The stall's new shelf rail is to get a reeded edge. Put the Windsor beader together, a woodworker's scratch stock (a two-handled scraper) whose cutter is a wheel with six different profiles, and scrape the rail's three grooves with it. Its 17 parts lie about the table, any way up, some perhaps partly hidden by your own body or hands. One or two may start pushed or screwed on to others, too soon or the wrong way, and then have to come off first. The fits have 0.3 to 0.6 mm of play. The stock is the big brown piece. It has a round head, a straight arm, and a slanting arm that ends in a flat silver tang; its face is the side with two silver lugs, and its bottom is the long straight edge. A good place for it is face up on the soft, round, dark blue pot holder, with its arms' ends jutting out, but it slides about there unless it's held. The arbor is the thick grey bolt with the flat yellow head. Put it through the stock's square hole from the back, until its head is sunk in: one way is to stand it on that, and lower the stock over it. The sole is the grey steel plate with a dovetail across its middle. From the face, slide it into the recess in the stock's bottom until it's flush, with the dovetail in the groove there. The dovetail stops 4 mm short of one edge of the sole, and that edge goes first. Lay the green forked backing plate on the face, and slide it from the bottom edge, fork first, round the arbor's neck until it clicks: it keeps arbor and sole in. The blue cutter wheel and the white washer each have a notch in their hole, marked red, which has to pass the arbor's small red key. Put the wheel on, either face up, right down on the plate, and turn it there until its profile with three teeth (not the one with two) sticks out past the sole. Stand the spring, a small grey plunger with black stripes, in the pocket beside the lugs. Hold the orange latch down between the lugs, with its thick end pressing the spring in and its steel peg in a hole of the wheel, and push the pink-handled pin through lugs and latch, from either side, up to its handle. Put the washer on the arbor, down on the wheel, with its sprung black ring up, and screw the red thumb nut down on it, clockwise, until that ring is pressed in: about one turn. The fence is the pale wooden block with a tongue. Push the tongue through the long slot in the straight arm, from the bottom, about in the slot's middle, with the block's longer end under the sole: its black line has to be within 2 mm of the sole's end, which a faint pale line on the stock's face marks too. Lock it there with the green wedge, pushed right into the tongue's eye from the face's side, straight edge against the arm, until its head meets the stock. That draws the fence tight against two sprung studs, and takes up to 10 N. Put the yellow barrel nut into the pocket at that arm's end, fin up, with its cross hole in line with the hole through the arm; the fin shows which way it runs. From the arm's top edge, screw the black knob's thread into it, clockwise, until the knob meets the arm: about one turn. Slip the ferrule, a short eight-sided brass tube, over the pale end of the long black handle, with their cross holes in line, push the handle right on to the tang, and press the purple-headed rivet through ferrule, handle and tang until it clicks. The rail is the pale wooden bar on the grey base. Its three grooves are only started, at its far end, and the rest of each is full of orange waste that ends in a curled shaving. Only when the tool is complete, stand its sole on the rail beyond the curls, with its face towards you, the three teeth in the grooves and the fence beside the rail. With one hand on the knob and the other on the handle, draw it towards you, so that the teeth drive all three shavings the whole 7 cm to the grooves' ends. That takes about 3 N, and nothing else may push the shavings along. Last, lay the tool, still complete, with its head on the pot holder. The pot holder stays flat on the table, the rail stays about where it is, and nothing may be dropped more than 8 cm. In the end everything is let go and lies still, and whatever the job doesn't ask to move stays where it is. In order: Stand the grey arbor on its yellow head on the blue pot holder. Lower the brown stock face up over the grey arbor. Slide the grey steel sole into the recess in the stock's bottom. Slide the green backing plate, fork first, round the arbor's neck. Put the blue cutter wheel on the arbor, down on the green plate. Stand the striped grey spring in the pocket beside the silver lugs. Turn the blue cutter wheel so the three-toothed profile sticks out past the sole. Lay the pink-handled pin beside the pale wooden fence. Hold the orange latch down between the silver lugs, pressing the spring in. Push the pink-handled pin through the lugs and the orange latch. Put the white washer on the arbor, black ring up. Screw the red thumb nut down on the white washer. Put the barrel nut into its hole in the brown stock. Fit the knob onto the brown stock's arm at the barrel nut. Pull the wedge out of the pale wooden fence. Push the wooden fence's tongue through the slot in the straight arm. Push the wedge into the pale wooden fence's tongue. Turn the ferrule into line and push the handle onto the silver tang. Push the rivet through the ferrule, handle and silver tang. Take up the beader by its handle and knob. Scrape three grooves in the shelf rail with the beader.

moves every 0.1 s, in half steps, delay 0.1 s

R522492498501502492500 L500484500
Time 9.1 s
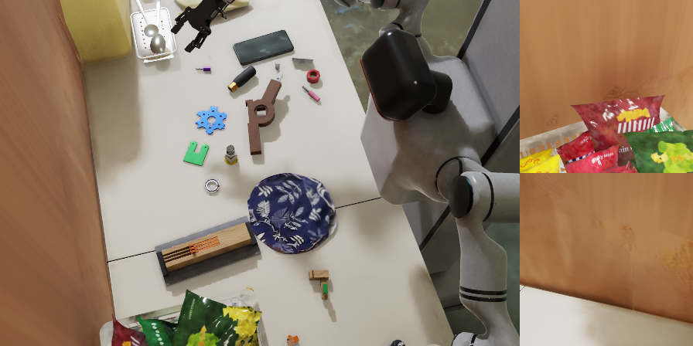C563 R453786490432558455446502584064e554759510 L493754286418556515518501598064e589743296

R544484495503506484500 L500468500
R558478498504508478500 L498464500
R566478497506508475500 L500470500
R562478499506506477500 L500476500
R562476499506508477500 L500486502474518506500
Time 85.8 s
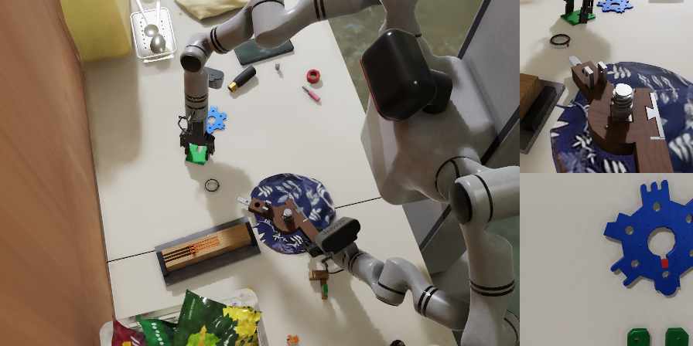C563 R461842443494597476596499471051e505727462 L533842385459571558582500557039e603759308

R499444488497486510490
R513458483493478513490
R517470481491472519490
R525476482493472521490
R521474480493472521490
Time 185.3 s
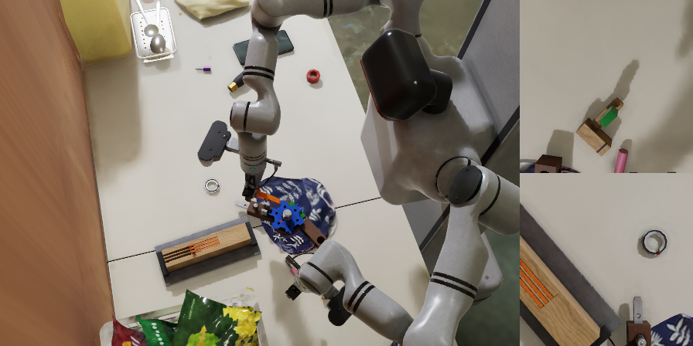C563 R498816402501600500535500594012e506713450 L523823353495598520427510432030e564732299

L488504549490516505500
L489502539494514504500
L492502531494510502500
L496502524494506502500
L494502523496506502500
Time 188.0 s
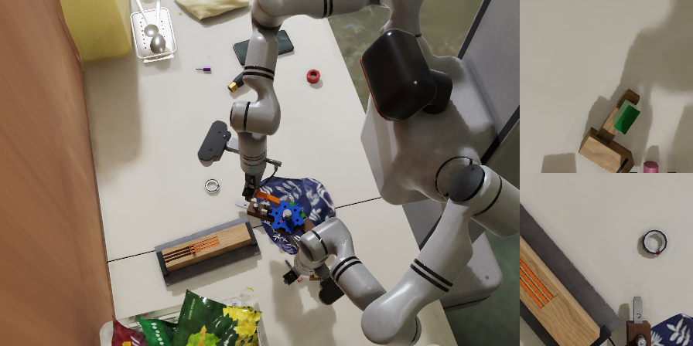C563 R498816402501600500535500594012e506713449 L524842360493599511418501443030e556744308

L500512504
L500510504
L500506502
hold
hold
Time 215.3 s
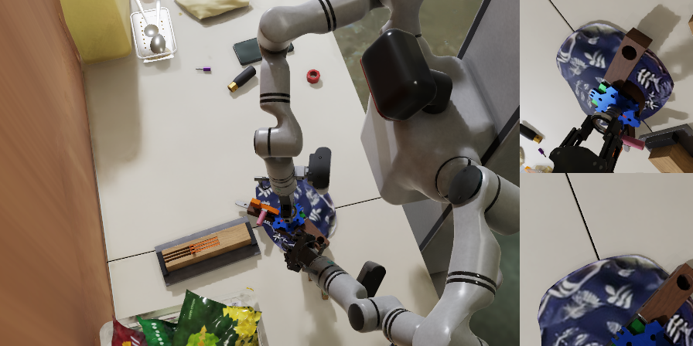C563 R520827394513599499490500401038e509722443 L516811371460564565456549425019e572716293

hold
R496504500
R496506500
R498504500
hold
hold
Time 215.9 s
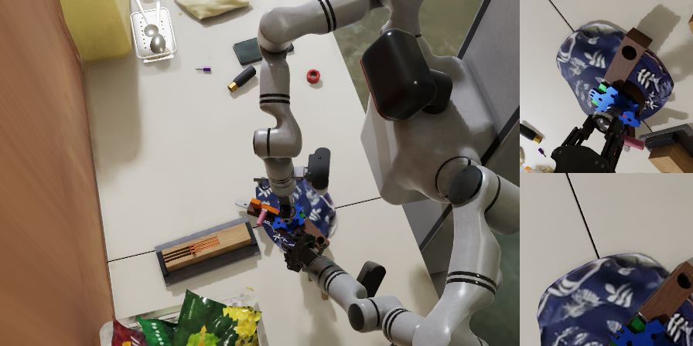C563 R519828394513599499489500401038e509723443 L516811371460564565456549425019e572716293

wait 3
R500504500
R500508500
R500510500
R500508500
R500504500
hold
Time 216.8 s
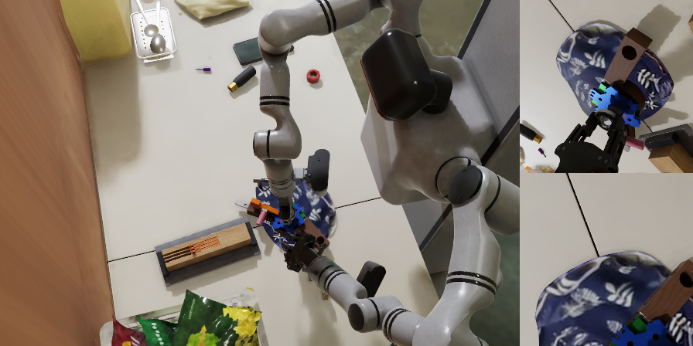C563 R519830394513599499489500401038e509724442 L516811371460564565456549425019e572716293

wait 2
R500508500
R500514500
R502510502
R502508500
R500510500
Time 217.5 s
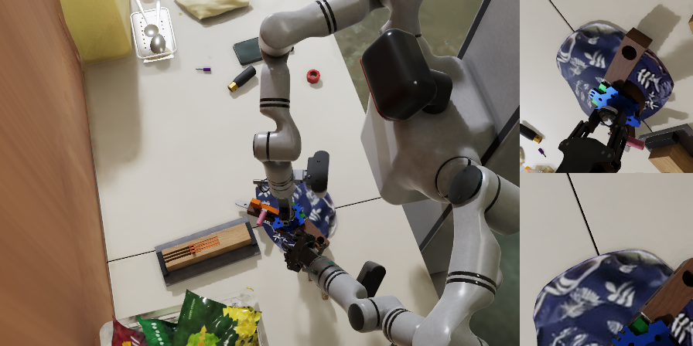C563 R519832394513599499489500401038e509725442 L516811371460564565456549425019e572716293

R500508500
hold
hold
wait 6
R500506500
R500510500
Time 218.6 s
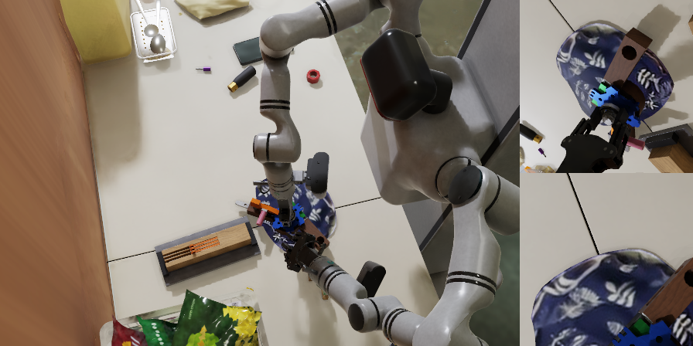C563 R519833394513599499489500401038e509726442 L516811371460564565456549425019e572716293

R502508500
R502502500
hold
hold
R500502500498500498490
R500504500
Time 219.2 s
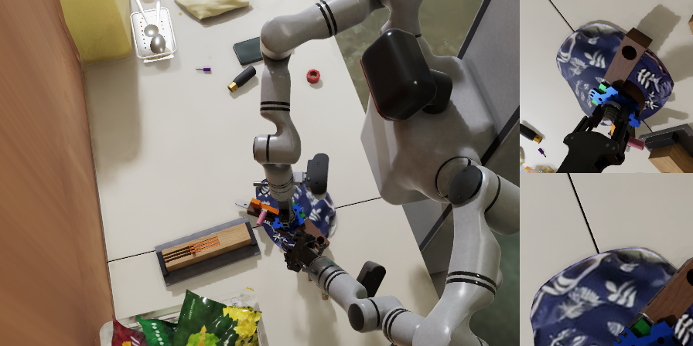C563 R519834395513599499490500401038e510727442 L516811371460564565456549425019e572716293

hold
hold
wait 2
R500500500500500500514
R500500500500500500506
hold
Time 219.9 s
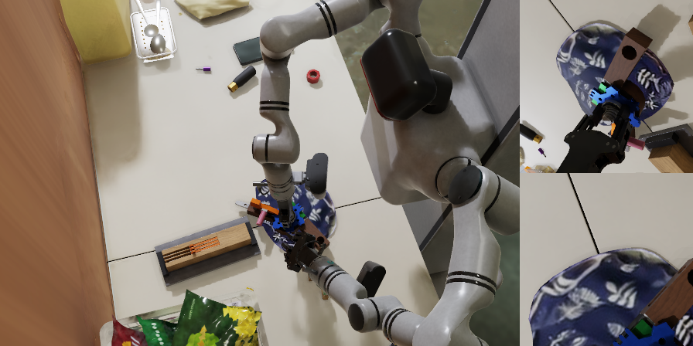C563 R519835395514599498490500401046e510728442 L516811371460564565456549425019e572716293

hold
hold
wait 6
R496478500
R494456500
R496454526500504502500
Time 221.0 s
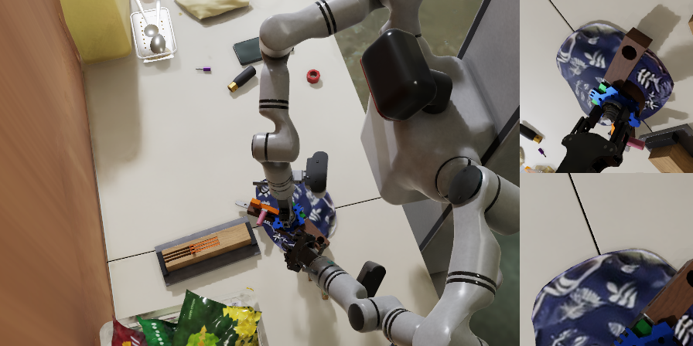C563 R519831395514599498490500401044e509725444 L516811371460564565456549425019e572716293

R500464554500506504500
R495482542
R495492542500506502509
R506498560500508502509
R506500576502508502506
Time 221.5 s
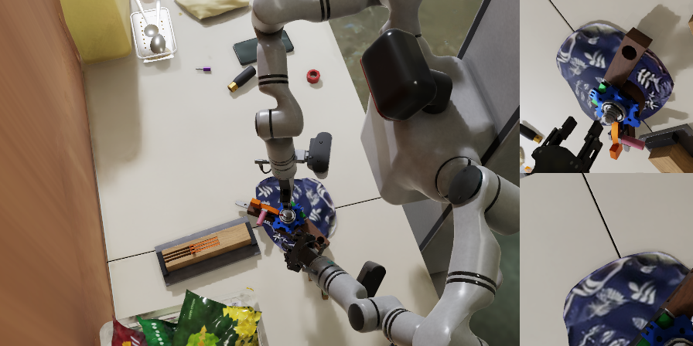C563 R520826407512599498484500401052e505718454 L516811371460564565456549425019e572716293

R501498544
R501500546500506502500
R506500560500508502500
R506500578502508504500
R501498544500506502500
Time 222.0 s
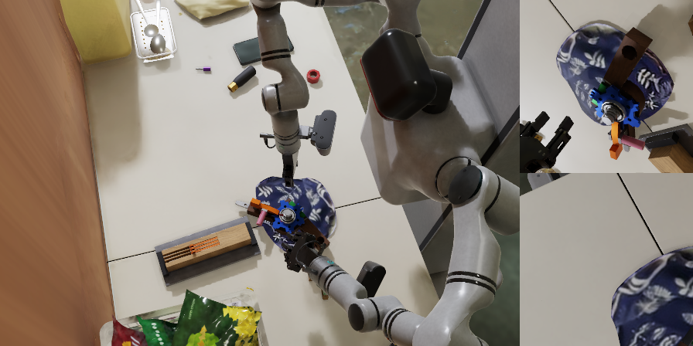C563 R522826422510599498478501402052e504715466 L516811371460564565456549425019e572716293

R503498546500506502500
R506500558500508502500e505478540
R510500576502508502500e508476550
R501498544
R503500546502506502500
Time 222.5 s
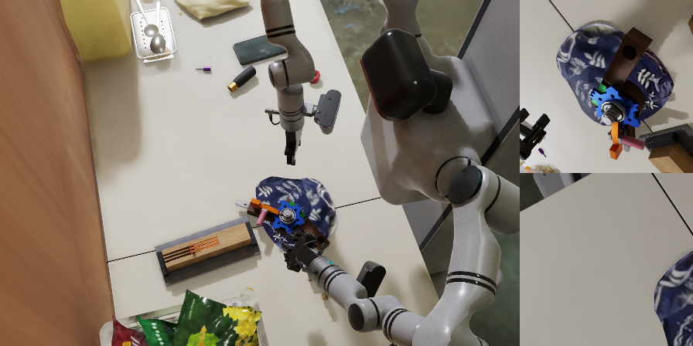C563 R524826436509600499473501404052e505710477 L516811371460564565456549425019e572716293

R508500560500508502500
R512500575502508502500
R503498546500506502500
R503498546500506502500
R506500560500508502500
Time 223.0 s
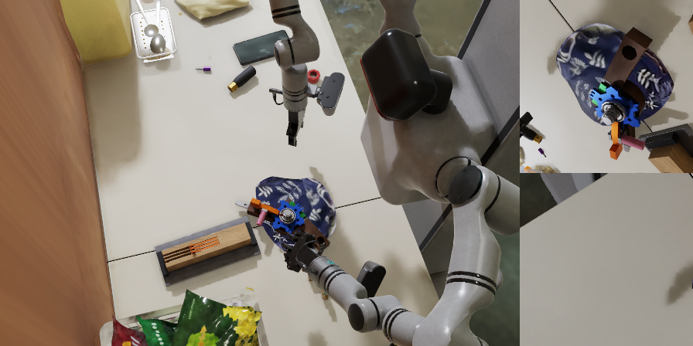C563 R525826449507600498468501405052e509708488 L516811371460564565456549425019e572716293

R510500578502510502500e526476550
R505498546500506502500e516480527
R503498544500506502500
R508498558500508502500
R512500577502510502500
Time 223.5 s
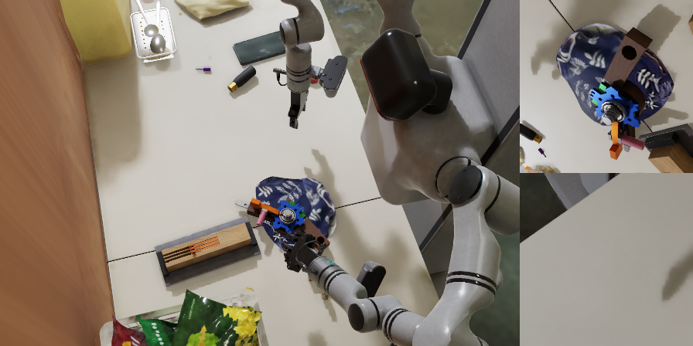C563 R527826464505600499462501408052e514704498 L516811371460564565456549425019e572716293

R505500546500506502500
R505498548502506502500
R510498559500508502500
R512500577502510502500
R507500548500506502500e521478515
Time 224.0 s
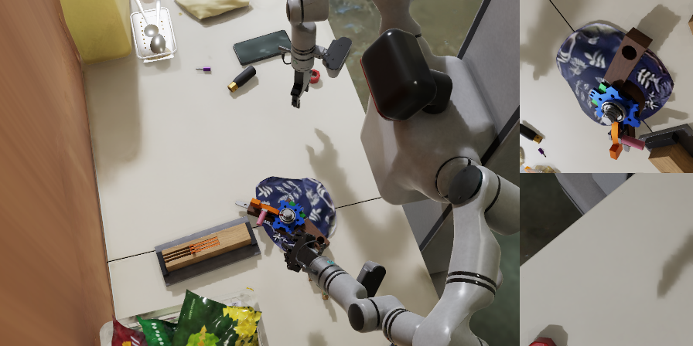C563 R530826479504600499457501410052e523699508 L516811371460564565456549425019e572716293

R503498548500508502500e519476509
R502498556500506502500
R506498576502510504500
R505498546500506502500
R507498546500506502500
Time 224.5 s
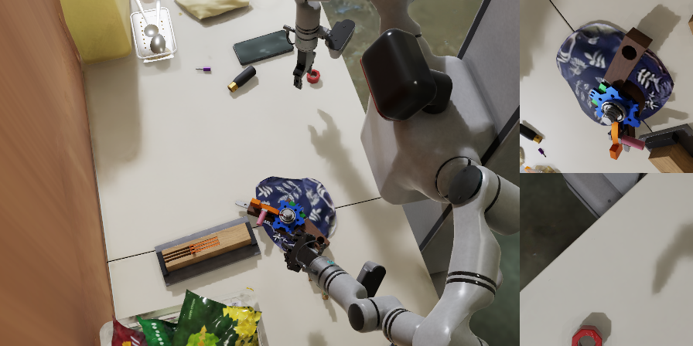C563 R531826493502600500451501413052e530694512 L516811371460564565456549425019e572716293

R505500544500506502500
R508500554502508502500
R503500538500506502500
R504498532e502492498
R504498524500504500500
